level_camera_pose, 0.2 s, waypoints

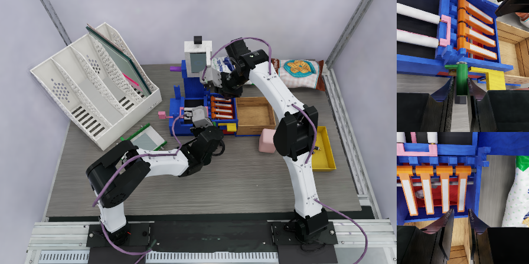R 87 820 619, -46 87 17, -2 -20 98, 18. L 37 855 494, 15 35 92, 91 -42 1, 15. Camera 964, -2 87 49, 100 2 0
R522705405454587517498480598018 L509714374515535592591458501015

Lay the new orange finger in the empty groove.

R522705405454587517498480598017 L510713375513534593592461501000
